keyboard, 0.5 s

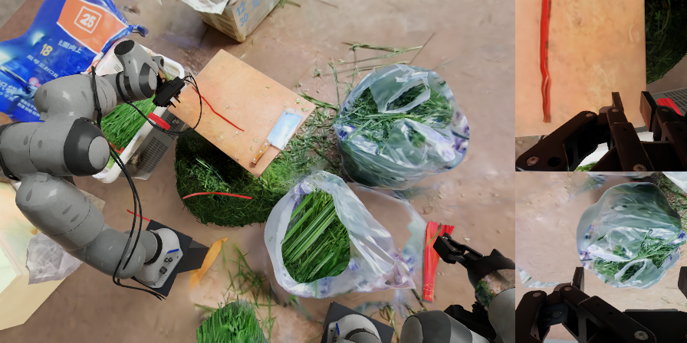R 339 657 3, 19 88 44, -93 1 37, 88. L -519 962 591, 1 100 0, -71 0 -71, 23. Camera 1444, -16 95 27, 99 17 0

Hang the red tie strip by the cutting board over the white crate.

L> d59 r8 w8 e5 x1
